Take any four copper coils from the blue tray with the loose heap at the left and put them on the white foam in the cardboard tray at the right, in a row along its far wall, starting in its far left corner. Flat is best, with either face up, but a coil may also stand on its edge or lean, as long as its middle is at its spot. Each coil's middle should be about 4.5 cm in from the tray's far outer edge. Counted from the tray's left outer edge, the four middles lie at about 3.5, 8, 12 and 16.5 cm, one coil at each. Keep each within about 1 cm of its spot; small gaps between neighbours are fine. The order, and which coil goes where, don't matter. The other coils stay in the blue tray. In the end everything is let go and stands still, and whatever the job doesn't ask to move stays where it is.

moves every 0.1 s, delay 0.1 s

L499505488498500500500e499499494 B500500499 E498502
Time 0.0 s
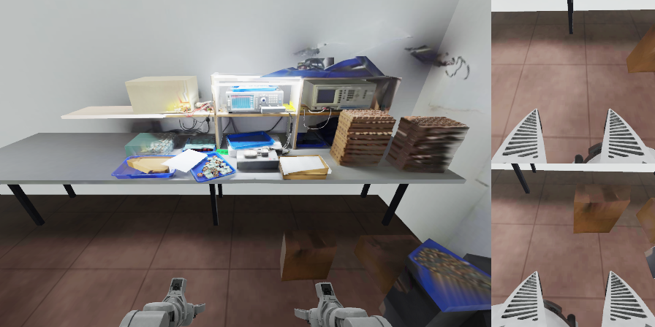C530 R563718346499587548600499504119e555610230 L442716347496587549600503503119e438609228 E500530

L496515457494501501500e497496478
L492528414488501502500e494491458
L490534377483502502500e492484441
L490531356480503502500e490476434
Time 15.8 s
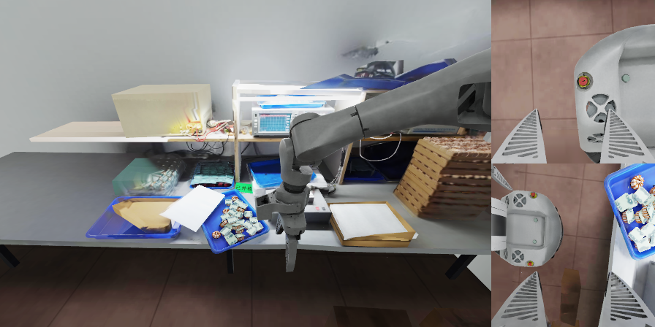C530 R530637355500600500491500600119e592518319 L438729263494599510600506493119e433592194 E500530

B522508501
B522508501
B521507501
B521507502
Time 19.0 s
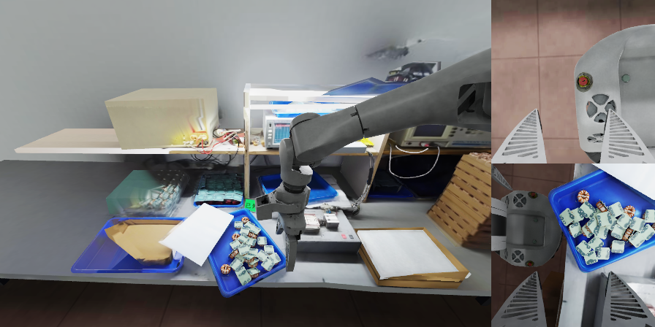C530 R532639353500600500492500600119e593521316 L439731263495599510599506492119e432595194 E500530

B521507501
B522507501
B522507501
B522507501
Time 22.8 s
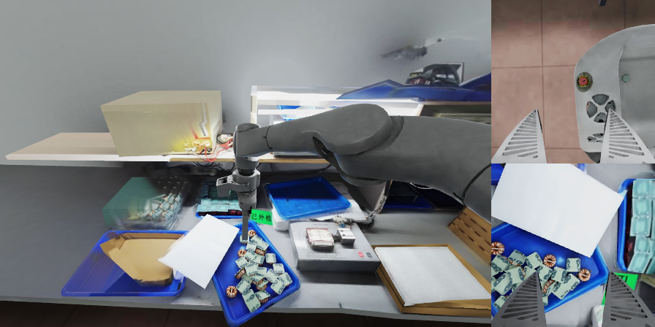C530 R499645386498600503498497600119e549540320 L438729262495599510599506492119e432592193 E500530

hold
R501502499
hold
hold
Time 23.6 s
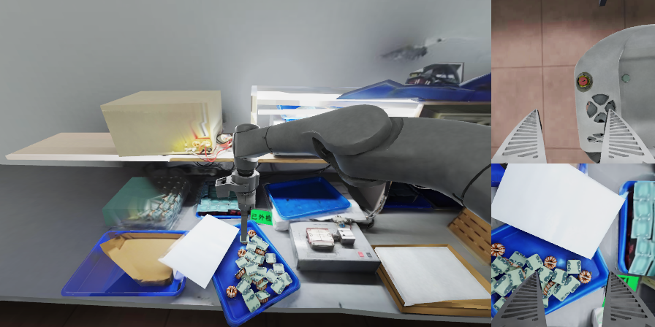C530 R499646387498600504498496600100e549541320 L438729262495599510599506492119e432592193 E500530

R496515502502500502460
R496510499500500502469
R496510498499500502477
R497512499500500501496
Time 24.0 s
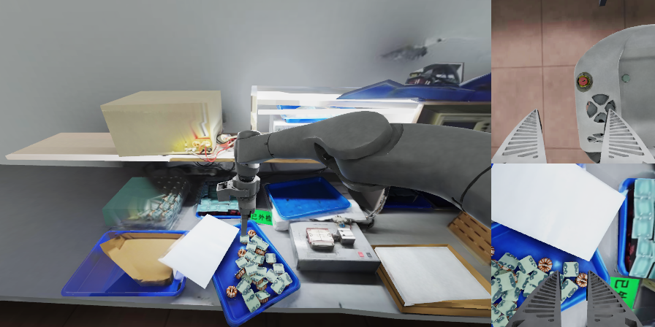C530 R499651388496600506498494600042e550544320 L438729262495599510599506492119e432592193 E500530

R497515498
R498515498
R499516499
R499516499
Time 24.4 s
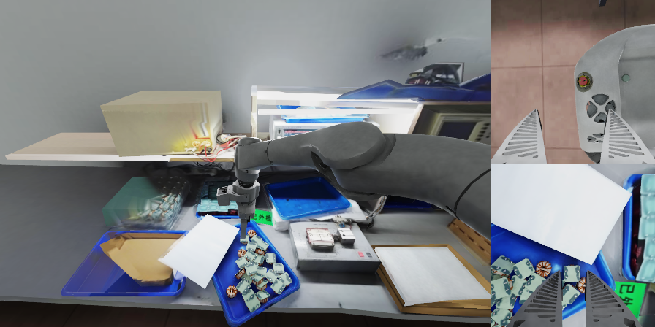C530 R498657387495600506498494600043e548548318 L438729262495599510599506492119e432592193 E500530

R499514499
R499512499
R499512499
R498511498
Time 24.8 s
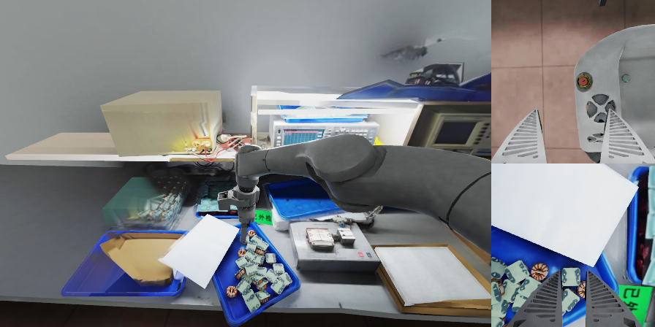C530 R498661388495600507498493600043e547552317 L438729262495599510599506492119e432592193 E500530

R498510497
R499509497
R499508498e494512494
R499506499e493511494
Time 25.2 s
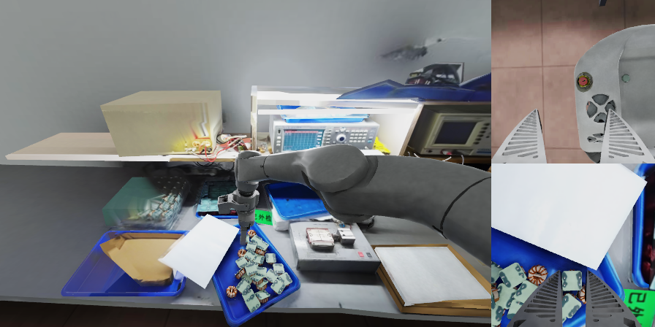C530 R498664388496600507498493600043e545555315 L438729262495599510599506492119e432592193 E500530

R499506496
R499503497499500500486
R499501498499500500486
R498500498499500501493
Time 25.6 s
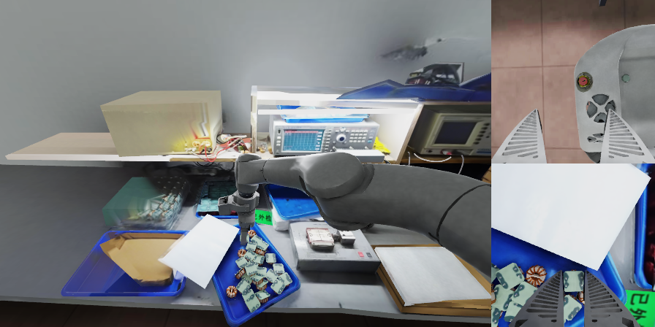C530 R498666388496600506498494600036e543558314 L438729262495599510599506492119e432592193 E500530

R499500498500499500494
R499500499500499500494
R499500499499500501494
R499496499499501501504
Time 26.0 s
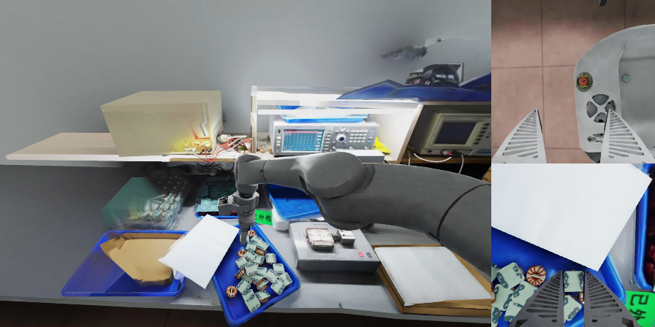C530 R498666388495600506498494600036e544557314 L438729262495599510599506492119e432592193 E500530

R498492498
R499487500
R500483503
R500482504
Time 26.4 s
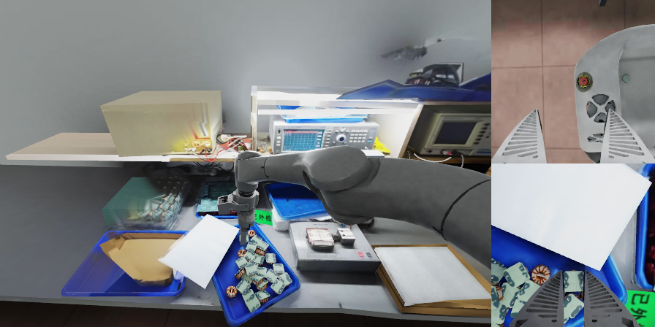C530 R498663386495600505497495600036e546554316 L438729262495599510599506492119e432592193 E500530

R500481503
R500482503
R500483503
R500483503
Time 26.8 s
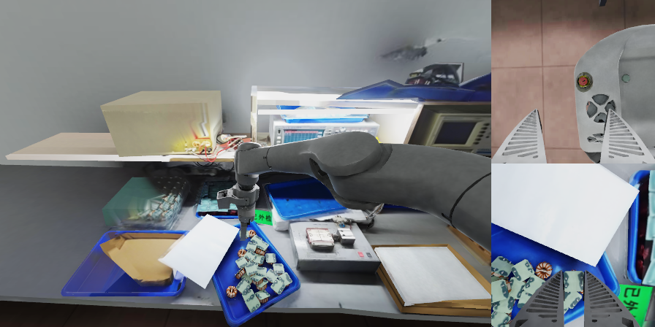C530 R498657387495600505497495600036e549549318 L438729262495599510599506492119e432592193 E500530

R500482502
R500482503
R499482503
R499482502
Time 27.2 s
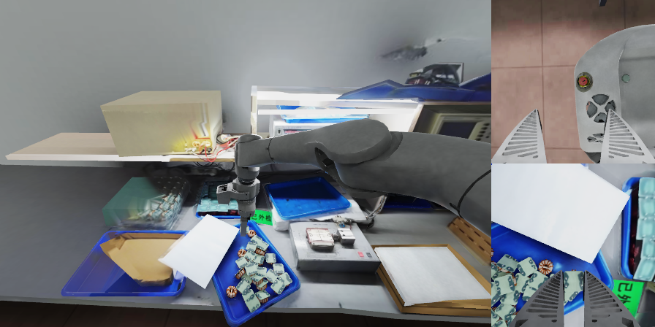C530 R498651387495600506498494600036e551545319 L438729262495599510599506492119e432592193 E500530

R499483500
R500489501
R500495501
R499497500
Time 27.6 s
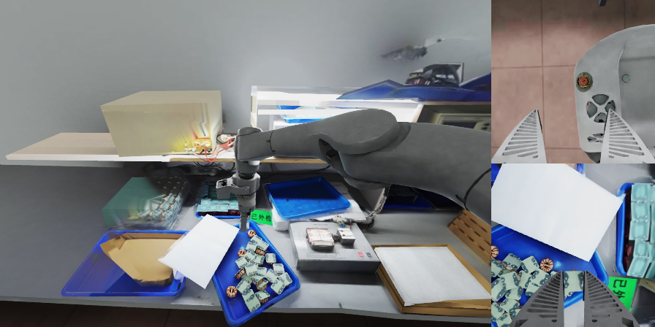C530 R498647387495600506498494600036e551542320 L438729262494599510599506492119e432592193 E500530

R499497500
R499498500
hold
hold
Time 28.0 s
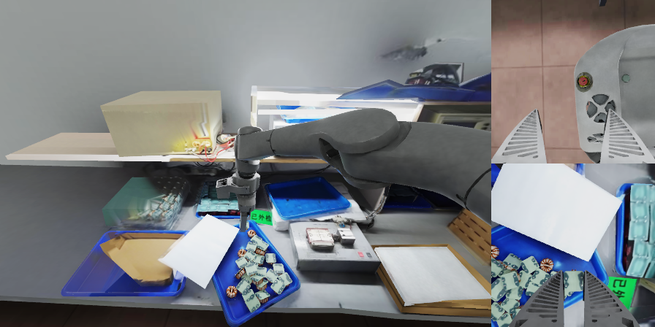C530 R498647387495600506498494600036e553541320 L438729262494599510599506492119e432592193 E500530

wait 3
R506499504501500499500e503498501
R524496514502500498500e512494503
R550491527504500496500e526489505
R575486538506500494500e539484505
R598481543507501492500e549479503
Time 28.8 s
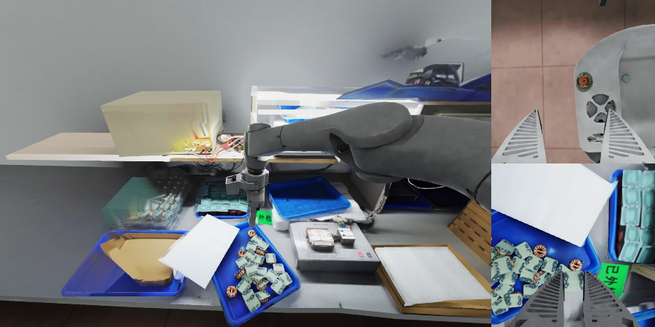C530 R515644395500600510498490600036e562537321 L438729262494599510599506492119e432592193 E500530

R615477540507501492500e558476499
R627475531506501492500e566473492
R634475517504502493500e569473484
R632478500502503495500e570475475
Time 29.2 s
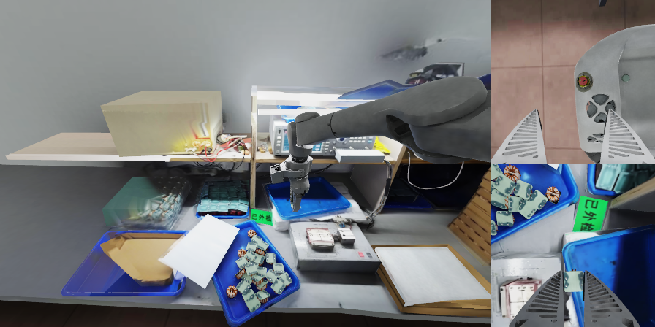C530 R564636406512598516498484599036e585529318 L438729262494599510599506492119e432592193 E500530

R625484481500503497500e570478466
R612492464498502500500e566483458
R593500452497502503500e561489452
R571508444497501505500e553496448
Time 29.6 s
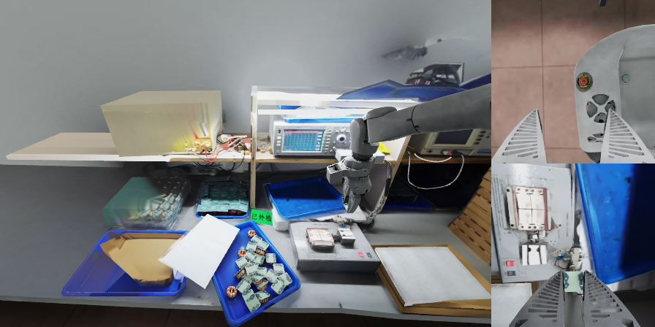C530 R609633393514598512502488599036e611522303 L438729262494599510599506492119e432592193 E500530

R549514440497501508500e545502448
R529518441497500510500e536506450
R513518449498499509500e527509456
R502516459499499509500e519510463
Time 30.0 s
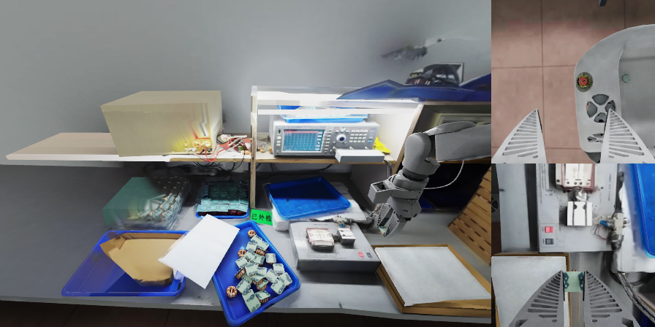C530 R623641368503600506503493600036e626523285 L438729262494599510599506492119e431592193 E500530

R496512470499499507500e513509473
R497507483500499504500e507506484
R499503493e503502493
hold
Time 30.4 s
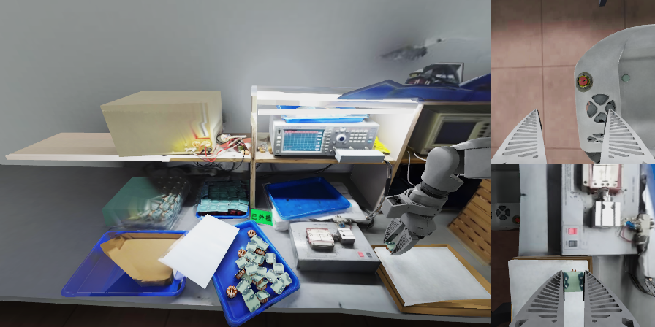C530 R622644360495600506504495600036e630525277 L438729262494599510599506492119e432592193 E500530

hold
hold
hold
hold
hold
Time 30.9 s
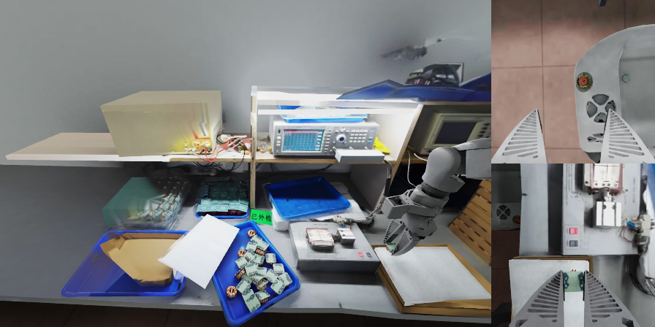C530 R622644360495600506503494600036e630526277 L438729262494599510599506492119e432592193 E500530

hold
R499506501
R497512502500499500500
R496516502
R496513502499499501500
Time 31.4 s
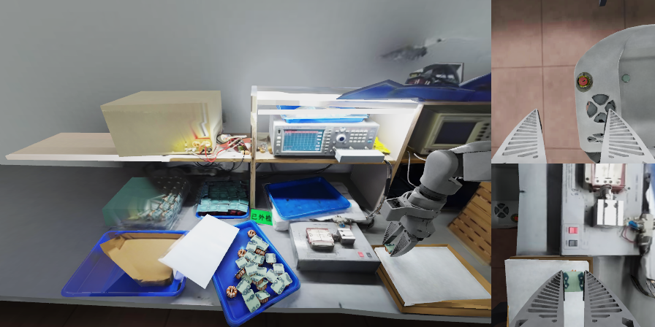C530 R622647361496600506502494600036e630526278 L438729262494599510599506492119e432592193 E500530

R497512500
R498512499
R498510499
R498508499
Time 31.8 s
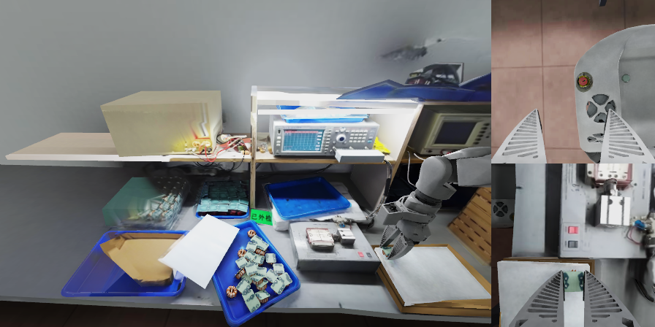C530 R622651361496600506501495600036e629528280 L438729262494599510599506492119e432592193 E500530

R498505500
R497504500
R497502501
R498501500
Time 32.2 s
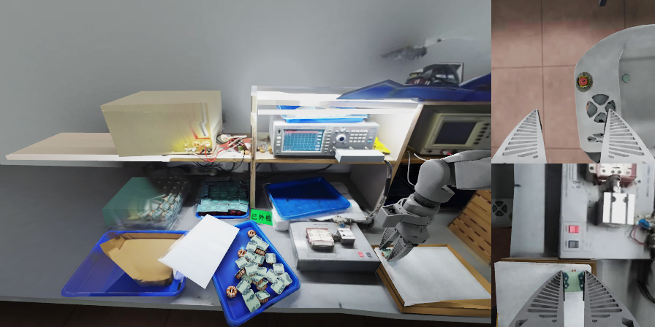C530 R622653361496600505501495600036e629528280 L438729262494599510599506492119e432592193 E500530

R498501500
R498501500
R498501500
hold
R499500500500500500514
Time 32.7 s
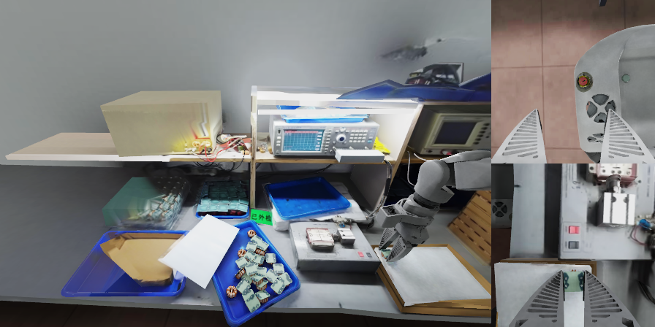C530 R622653361495600505501495600036e629529280 L438729262494599510599506492119e432592193 E500530

R499500501501500500508
hold
hold
hold
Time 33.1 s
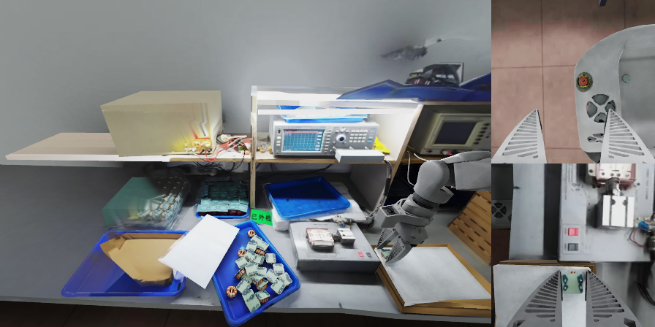C530 R621653361495600506501494600044e629528280 L438729262494599510599506492119e432592193 E500530

hold
R501496499
R501492499
R501488500
R501487500
